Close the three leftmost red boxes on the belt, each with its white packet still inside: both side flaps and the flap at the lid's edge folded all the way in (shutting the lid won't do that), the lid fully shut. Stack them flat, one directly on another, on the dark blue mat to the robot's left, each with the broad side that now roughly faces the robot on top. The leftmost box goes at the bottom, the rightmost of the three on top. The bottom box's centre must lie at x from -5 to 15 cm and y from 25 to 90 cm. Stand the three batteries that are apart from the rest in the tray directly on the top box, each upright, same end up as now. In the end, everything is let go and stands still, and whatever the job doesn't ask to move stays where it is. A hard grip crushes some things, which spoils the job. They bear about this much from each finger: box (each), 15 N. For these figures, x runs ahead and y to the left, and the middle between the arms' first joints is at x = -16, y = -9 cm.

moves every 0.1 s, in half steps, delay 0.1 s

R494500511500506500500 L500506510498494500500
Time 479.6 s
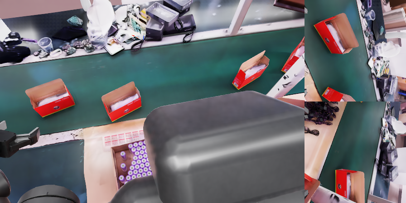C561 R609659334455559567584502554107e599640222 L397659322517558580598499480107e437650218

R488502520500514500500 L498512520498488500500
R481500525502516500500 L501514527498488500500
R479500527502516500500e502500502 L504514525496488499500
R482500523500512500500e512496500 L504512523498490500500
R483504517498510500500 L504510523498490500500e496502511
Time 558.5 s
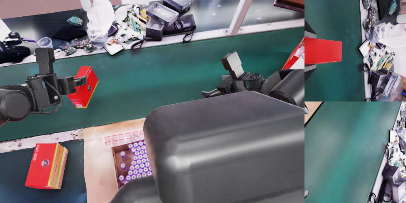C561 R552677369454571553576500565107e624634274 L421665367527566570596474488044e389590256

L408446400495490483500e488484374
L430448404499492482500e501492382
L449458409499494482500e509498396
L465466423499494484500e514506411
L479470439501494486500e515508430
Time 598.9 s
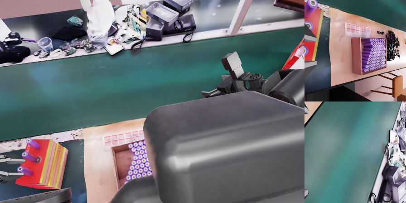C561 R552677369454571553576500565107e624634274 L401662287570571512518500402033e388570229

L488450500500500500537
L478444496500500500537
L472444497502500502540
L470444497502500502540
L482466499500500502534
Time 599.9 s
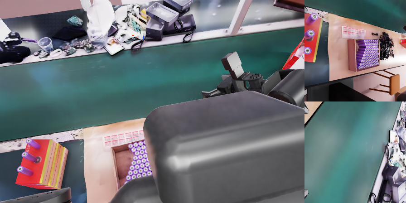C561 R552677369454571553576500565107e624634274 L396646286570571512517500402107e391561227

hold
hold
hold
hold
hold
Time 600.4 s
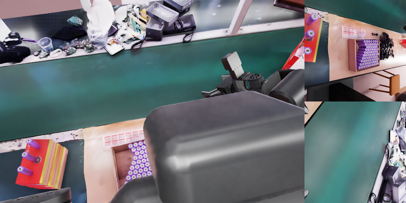C561 R552677369454571553576500565107e624634274 L396646286569571512518500402107e391560227

hold
hold
hold
hold
hold
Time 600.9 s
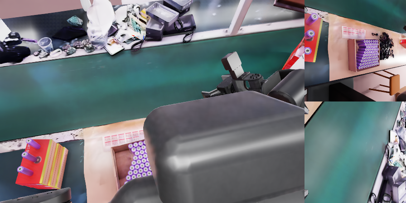C561 R552677369454571553576500565107e624634274 L396646286569571512518500402107e391560227

done
